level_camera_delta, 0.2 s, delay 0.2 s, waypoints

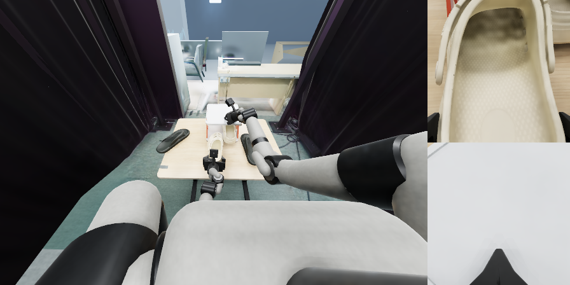R 77 455 668, -52 57 63, 78 0 63, 0. L 7 576 441, 10 29 95, 99 -1 -10, 79. Base. Camera 640, 0 72 70, 100 0 0

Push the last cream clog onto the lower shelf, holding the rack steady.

R504528488494501498500 L506502516500500499460 B500500501
